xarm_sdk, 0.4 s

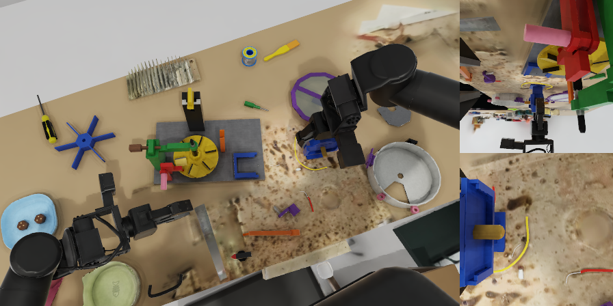R 383 -308 55, 0 0 -100, 22 98 0, 89. L 336 83 105, 1 -94 -34, -4 -34 94, 28. Camera 167 39 822, 33 -14 -93, -38 -92 0
right.set_servo_cartesian([382.8, -307.8, 54.9, 179.7, -0.1, 167.4])
right.set_gripper_position(710)
left.set_servo_cartesian([336.5, 82.7, 104.6, 109.7, -2.2, -0.4])
left.set_gripper_position(226)

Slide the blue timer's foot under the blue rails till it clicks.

right.set_servo_cartesian([382.0, -307.8, 52.1, 179.9, -0.3, 167.3])
right.set_gripper_position(685)
left.set_servo_cartesian([336.3, 82.7, 104.5, 109.7, -2.1, -0.4])
left.set_gripper_position(227)
